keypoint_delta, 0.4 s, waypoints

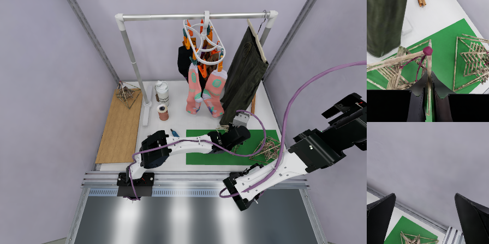R 522 403 227, 88 6 47, 47 0 -88, 86. L 275 699 328, 61 42 66, 79 -26 -56, 4. Camera 865, -3 87 49, 100 3 0

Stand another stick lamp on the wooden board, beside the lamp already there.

R500500500498499501500500502 L496483495496494507503493501
